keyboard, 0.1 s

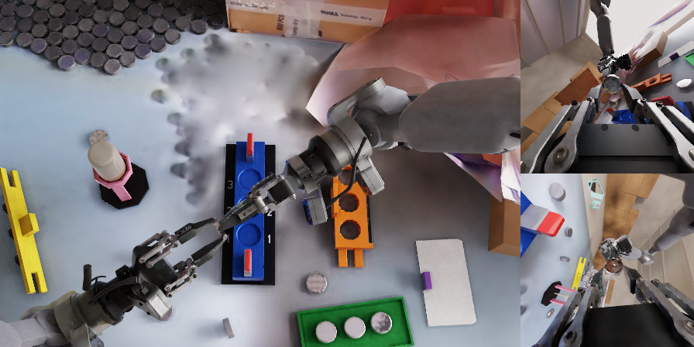R -53 809 216, -83 9 -55, 15 -91 -38, 37. L -70 812 202, 83 -8 55, 42 74 -52, 39. Camera 1002, 0 94 34, 100 0 0

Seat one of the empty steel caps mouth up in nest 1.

R> x37 L> z15
